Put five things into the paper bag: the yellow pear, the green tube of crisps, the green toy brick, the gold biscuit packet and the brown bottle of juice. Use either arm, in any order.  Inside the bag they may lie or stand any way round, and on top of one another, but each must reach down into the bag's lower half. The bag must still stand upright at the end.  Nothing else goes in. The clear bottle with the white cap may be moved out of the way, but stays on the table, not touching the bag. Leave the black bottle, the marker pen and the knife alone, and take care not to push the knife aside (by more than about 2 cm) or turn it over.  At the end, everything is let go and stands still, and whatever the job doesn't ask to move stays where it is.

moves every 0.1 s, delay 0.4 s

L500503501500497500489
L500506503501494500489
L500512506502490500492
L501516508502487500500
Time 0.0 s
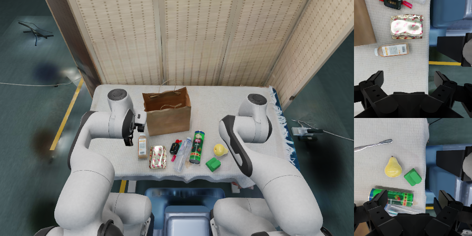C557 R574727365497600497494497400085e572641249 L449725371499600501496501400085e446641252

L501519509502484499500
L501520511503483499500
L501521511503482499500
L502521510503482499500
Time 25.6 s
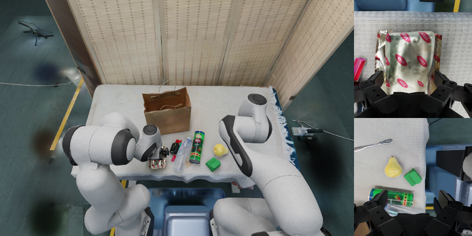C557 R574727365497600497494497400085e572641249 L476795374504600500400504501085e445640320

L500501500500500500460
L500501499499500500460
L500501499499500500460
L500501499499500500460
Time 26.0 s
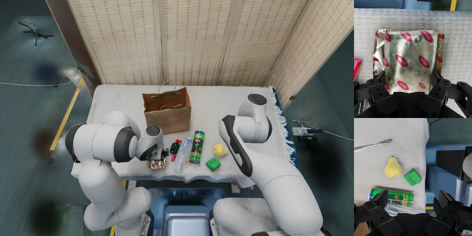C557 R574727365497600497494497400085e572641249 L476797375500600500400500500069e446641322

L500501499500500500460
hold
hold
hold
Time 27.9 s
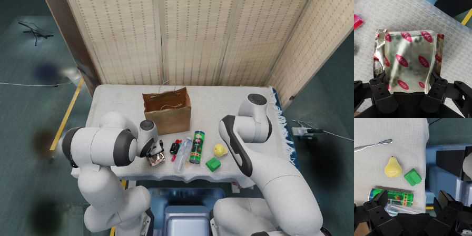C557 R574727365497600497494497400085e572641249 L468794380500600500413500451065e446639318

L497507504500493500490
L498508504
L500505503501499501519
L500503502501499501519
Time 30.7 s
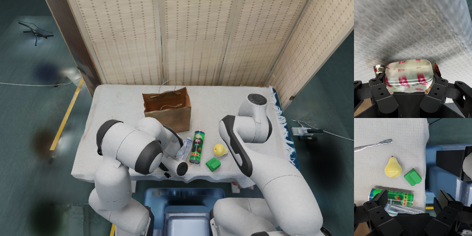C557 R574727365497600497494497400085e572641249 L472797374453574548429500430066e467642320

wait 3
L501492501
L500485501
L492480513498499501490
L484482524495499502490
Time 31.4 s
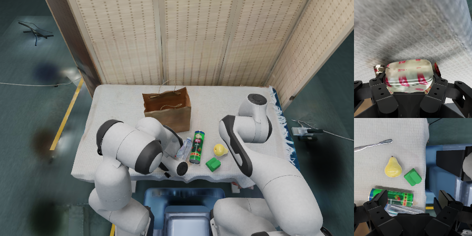C557 R574727365497600497494497400085e572641249 L472797375453574547429500430066e467642320

L487491520495499501490
L488490518496499501490
L488486516495500502490
L482481525494499502490
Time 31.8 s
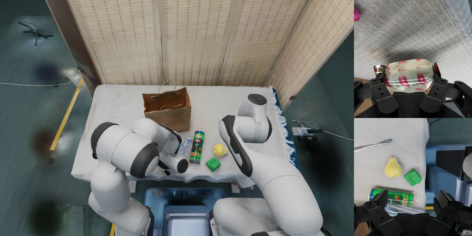C557 R574727365497600497494497400085e572641249 L470792377452575546429497430065e464640317

L479469525493500501490
L480460518492501501490
L484448512494501500490
L484446509495501500490
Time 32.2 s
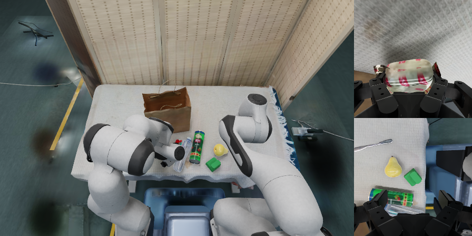C557 R574727365497600497494497400085e572641249 L464788386450577539430491429065e460639315

L487448503495502501490
L491448502496502500490
L493446501496502500490
L493446501496502500490
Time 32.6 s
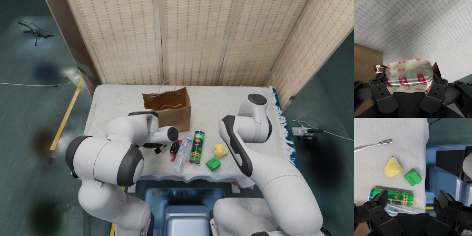C557 R574727365497600497494497400085e572641249 L456771394450580533429484431065e453635303

L496446501496502499490e480503466
L499446502497503499490e479504472
L504447503496504498490
L508448506496505498490
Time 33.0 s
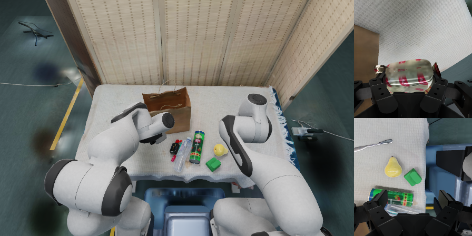C557 R574727365497600497494497400085e572641249 L453752395450582530428480434065e448633287

L516454511494506497490
L522459514494506497490
L519475512495504497490
L511489507497502498490
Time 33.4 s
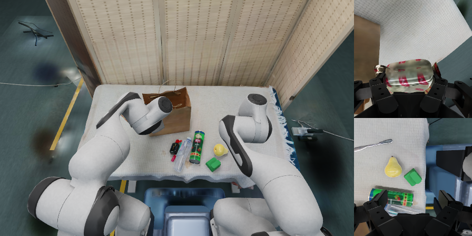C557 R574727365497600497494497400085e572641249 L453727397454584528424478439065e441634276

L505498503
L504496503499501499490
L506494504499502499490
L505495503
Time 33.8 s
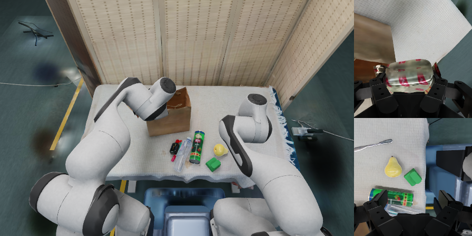C557 R574727365497600497494497400085e572641249 L461713402459588525419477446065e441634278

L504495503498501499490
L503496502
L502497501
hold
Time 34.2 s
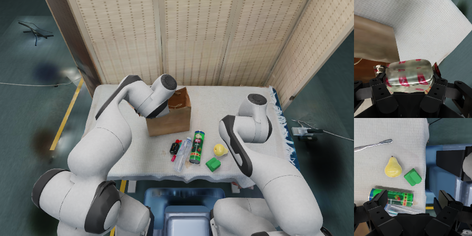C557 R574727365497600497494497400085e572641249 L463713404461589525417478448065e442634280

L499498499
L499498499
L499498499
L499498499
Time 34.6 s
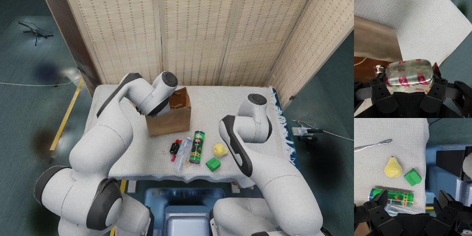C557 R574727365497600497494497400085e572641249 L464712405461589523417477449065e442634281

L499498499
L499498499
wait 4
L508499506498502499490
L516497511496504498490
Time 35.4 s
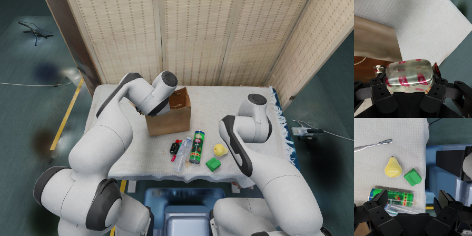C557 R574727365497600497494497400085e572641249 L464711405461589523417477449065e442634282

L526498520494505496490
L528500523492505495490
L524500520493505496490
L522505519491505495490
L523511519490505494490
L518511518491504495490
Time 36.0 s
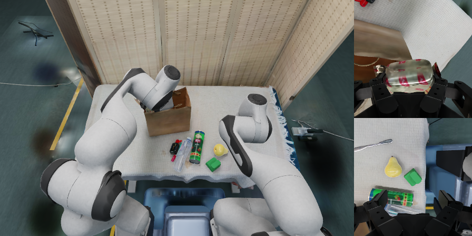C557 R574727365497600497494497400085e572641249 L472711410467592520413478456065e445633288

L515516518492503495490
L515520515490504493490
L510518514491503494490
L509522515491502495490
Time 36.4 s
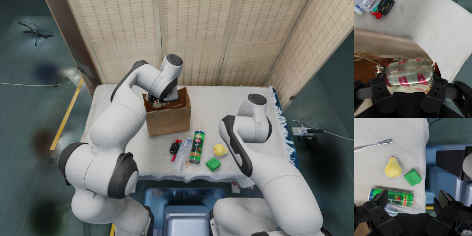C557 R574727365497600497494497400085e572641249 L481714418475596510408480465065e451634300

L511522512491503494490
L509522512492503494490
L507527513492502495490
L508527509491502494490
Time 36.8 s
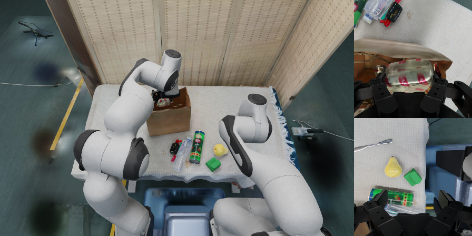C557 R574727365497600497494497400085e572641249 L486722423484599499405484472065e457638312

L508528510492502494490
L506532510493502495490
L506532507494502495490
L506530505495501496490
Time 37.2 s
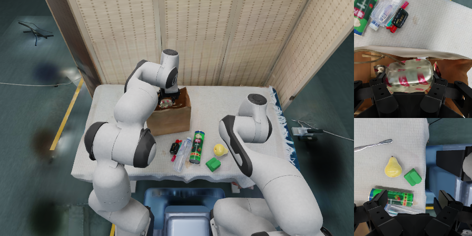C557 R574727365497600497494497400085e572641249 L489732427492599488403489477065e461642322

L503532505497500497490
L502532503
L502532502499500499490
L501519502
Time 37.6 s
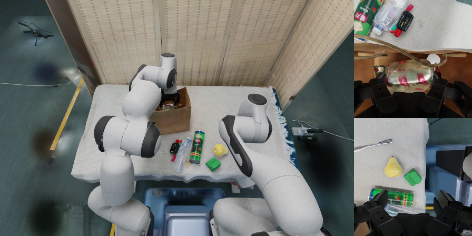C557 R574727365497600497494497400085e572641249 L491745430499598478402494481065e464648332

L501514502
L500513501
L500519500
L500518501
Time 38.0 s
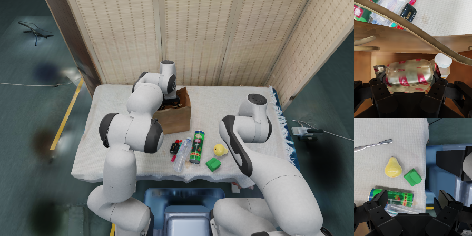C557 R574727365497600497494497400085e572641249 L492758431500597476402496481065e465652337

L500508502
L500505501
L500507501
L501510500
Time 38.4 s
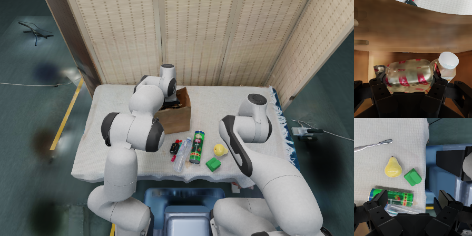C557 R574727365497600497494497400085e572641249 L492764431500597476402496481065e466654339

L501510501
L500506501
L500505501500500499514
L500506501500500499514
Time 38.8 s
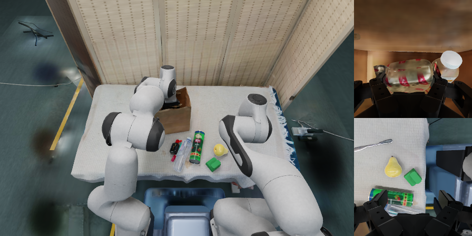C557 R574727365497600497494497400085e572641249 L492766431500597476402496481065e466655340

L500506500500500499514
L500503500500500500508
hold
hold
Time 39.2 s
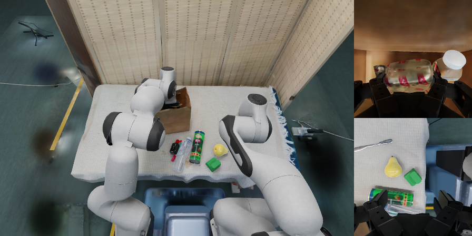C557 R574727365497600497494497400085e572641249 L492768431501597476402496481068e466655341

hold
hold
hold
hold
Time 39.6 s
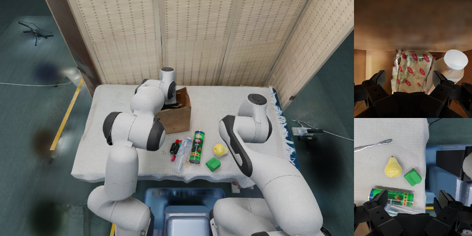C557 R574727365497600497494497400085e572641249 L492769431501597476402496482079e466656341

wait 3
R499506500500497500467 L500492501
R497513499500494500467 L500484501
R495522499500491500470 L499470499
R494527500500490500480 L498464498
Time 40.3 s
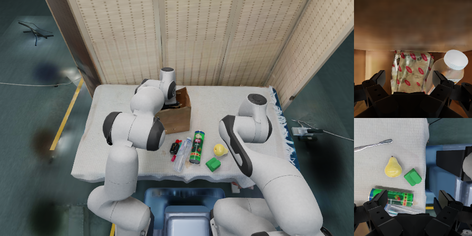C557 R574727365497600497494497400085e572641249 L492769431501597476402496481079e466656341

R496521501501492500489 L498471498
R496520500501491501500 L493475496
R496522499500489501500 L489475493501500500500
R494528499500489501500 L485466491502500500500
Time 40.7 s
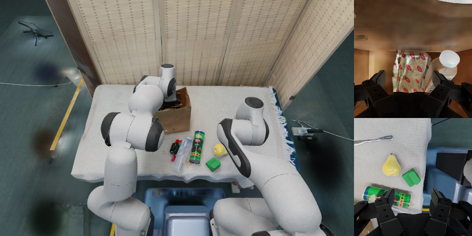C557 R573733364497600496504496400058e573640250 L492761432501597476402496481079e465654339

R497519502500494500500 L490476492
R497516501500493500500 L489482492502500500500
R496518500500490500500 L485483491502500501500
R494528500500489501500 L479471487503500501500
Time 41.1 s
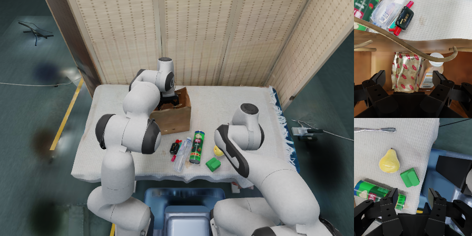C557 R571743363497600496519497402052e575639252 L489749430501597477402496481079e463649334

R497519501500493501500 L486478490
R498516501500493500500 L486486491502501500500
R496518500500490500500 L482488490502501500500
R493528499500488501500 L474476486504500500500
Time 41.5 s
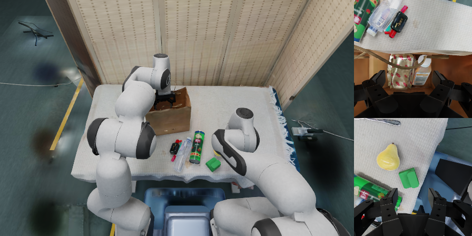C557 R569751363497600496531497405052e576637257 L483740427500598480402496481079e460644327

R496520501500493501500 L483481489
R496518500502494500500 L483492488502501500500
R493522497503491499500 L478497488502501500500
R491533493503490499500 L468489483503500499500
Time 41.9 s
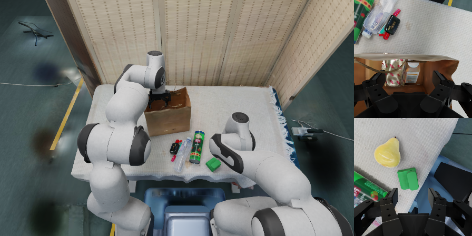C557 R567759363498600495544497410052e576636263 L476732423499599483402496481079e456640320

R495522496501494499500 L479489487
R498517500501497499500 L482496488502500500500
R499519500502498499500 L478501488503501501500
R497530497 L467496483504500499500
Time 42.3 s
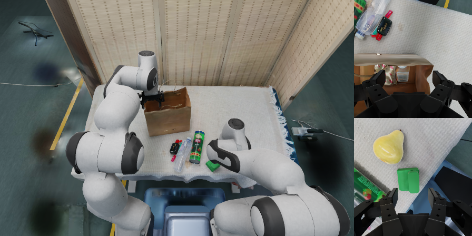C557 R565768362498600497554499416052e576634270 L467727418499599487402496481079e452637311

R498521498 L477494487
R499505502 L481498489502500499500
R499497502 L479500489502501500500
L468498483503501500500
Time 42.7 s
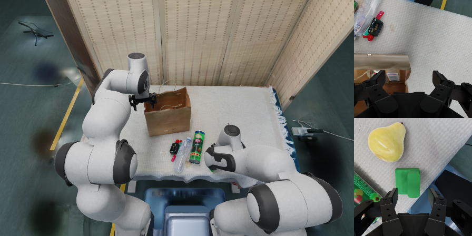C557 R564777360499600499558500419052e575633278 L458725413499600491402497481079e448635303

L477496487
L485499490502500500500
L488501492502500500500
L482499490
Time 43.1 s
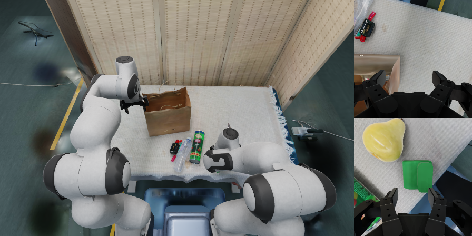C557 R564780360500600500559500419052e574633284 L447723407499600494402498481079e445633295

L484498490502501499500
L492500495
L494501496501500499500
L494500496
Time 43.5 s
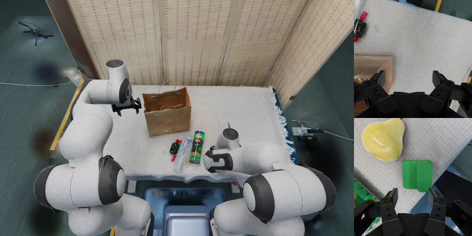C557 R563780360500600499558500419052e574633284 L440722403499600497402498481079e442633288

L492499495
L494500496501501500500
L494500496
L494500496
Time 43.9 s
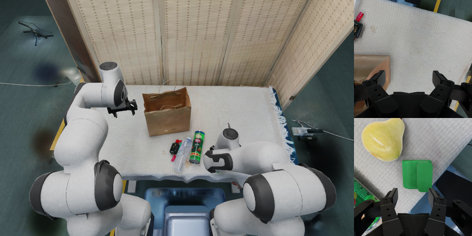C557 R563780360499600499558500419052e574633284 L436722401500600498402499481079e441633284

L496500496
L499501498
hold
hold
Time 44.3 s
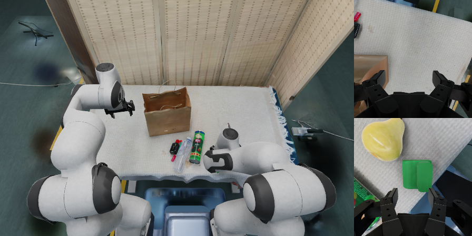C557 R563781360499600499558500419052e574633284 L433721400499600499402499481079e440634283

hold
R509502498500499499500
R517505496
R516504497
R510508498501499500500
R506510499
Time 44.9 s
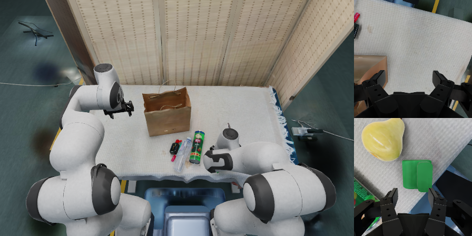C557 R563781360499600499558500419052e574633284 L432721399499600499402499481079e440634282

R508513498
R508509499500499500500
R506505500
R504505500
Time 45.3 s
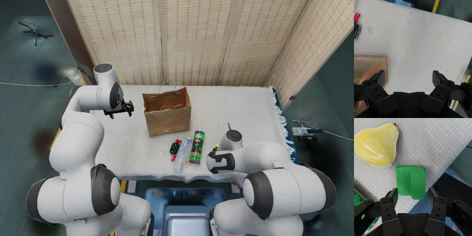C557 R568783359500600500559500419052e574633285 L432721399500600499402499481079e440634282

R503507500
R502508500
R501505501
R500502501500499500460
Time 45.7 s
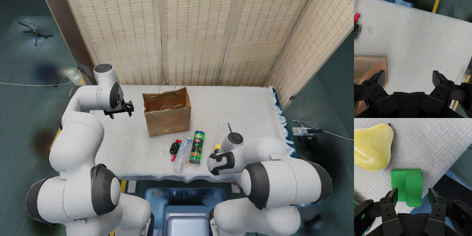C557 R570787359500600500560500420052e574633291 L432721399500600499402499481079e440634282

R500501501500499500460
R501501500500500500460
R501501501500500500461
R501500501500500500471
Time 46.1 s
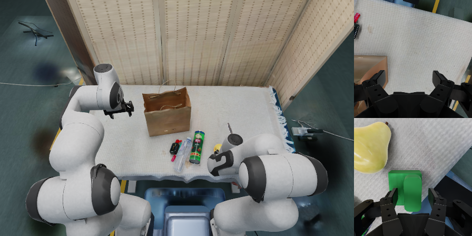C557 R571789358500600500560500420050e574634295 L432721399500600499402500481079e440634282

R501500500500500500476
R501500500500500500476
R501492499500500500476
R501485498
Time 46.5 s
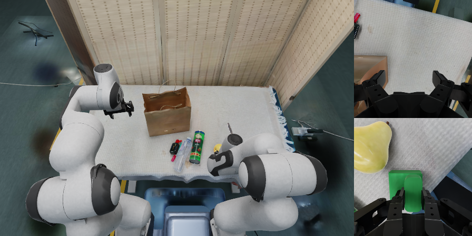C557 R571790359500600500560500420025e574634295 L432721399500600499402500481079e440634282

R497470498496498502490
R494462500493496505490
R485453511492492507490
R480451519493490507490
R476454523495490505490
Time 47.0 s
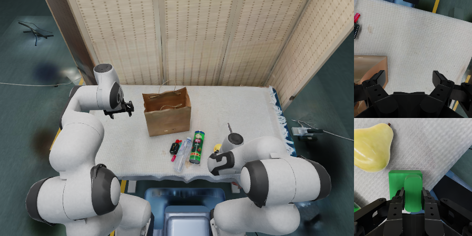C557 R571786358500600500561500421024e575634290 L432721399500600499402500481079e440634282

R477456526498490504490
R478458528501490503490
R477458528502490502490
R476458529503490501490
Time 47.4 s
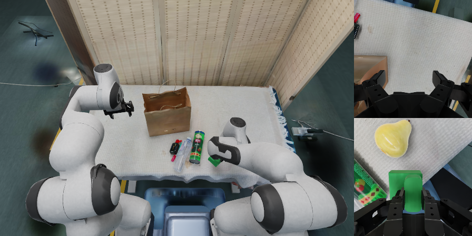C557 R564768363492599490570498428024e578634276 L432721399500600499402500481079e440634282

R477460530503491501490
R477461532503491500490
R477462533503490500490
R476462533503490500490
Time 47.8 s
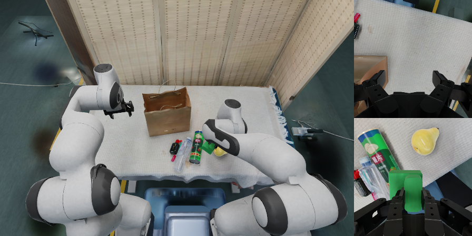C557 R553750375490599491580502440024e578634276 L432721399500600499402500481079e440634282

R477462534503490500490
R477464535504490499490
R475465536504490499490
R480473531503491498490
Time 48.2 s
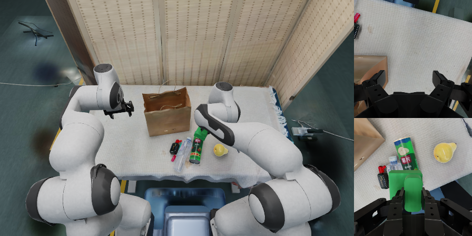C557 R542734388490599495588506452024e576633281 L432721399500600499402500481079e440634282

R487481525502494498490
R492487519502496499490
R493489514502496499490
R497492508
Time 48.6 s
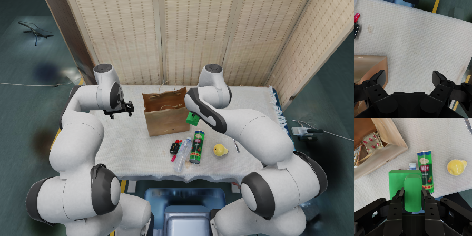C557 R530720402491600500594509467024e572633289 L432721399500600499402500481079e440634282

R498494508500498499490
R499495508501498499490
R498494509
R498495506501498498490
